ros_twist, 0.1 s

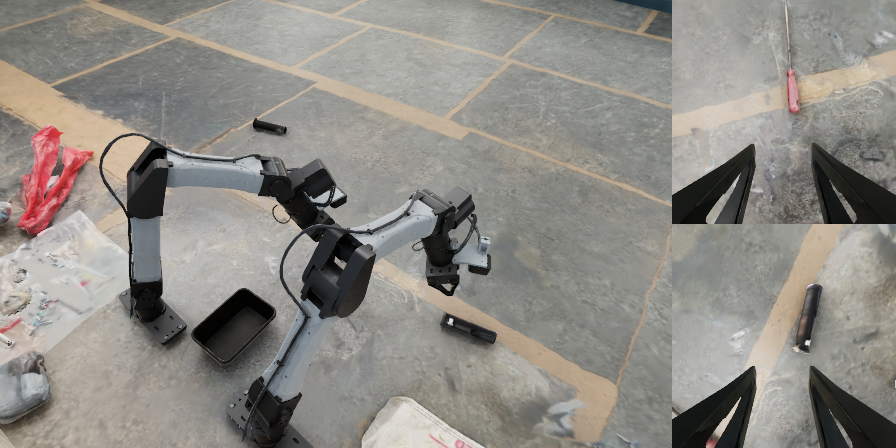R 476 -311 122, 22 -29 -93, -86 -51 -4, 55. L 396 13 129, 45 -8 -89, -18 -98 0, 59. Camera -164 -534 937, 53 47 -71, 67 -75 0

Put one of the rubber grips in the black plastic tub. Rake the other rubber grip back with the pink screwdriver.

right_twist: {linear: {x: -0.019, y: -0.093, z: -0.056}, angular: {x: 0.01, y: 0.03, z: -0.27}}
right_gripper: {position: 0.056}
left_twist: {linear: {x: 0.019, y: -0.051, z: -0.090}, angular: {x: -0.03, y: -0.02, z: -0.04}}
left_gripper: {position: 0.058}
